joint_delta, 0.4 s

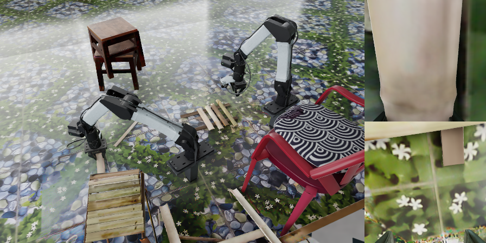R joints 17 102 46 -34 0 -51, 247 -214 124, -1 -1 -100, 93 -37 -1, 45. L joints 40 155 109 -45 -1 58, 362 592 13, -2 1 -100, -32 -95 0, 35. Camera -552 726 1049, 59 -41 -70, -58 -81 -1

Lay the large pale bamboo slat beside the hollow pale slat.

R500500500500500500501 L501455496450504501494
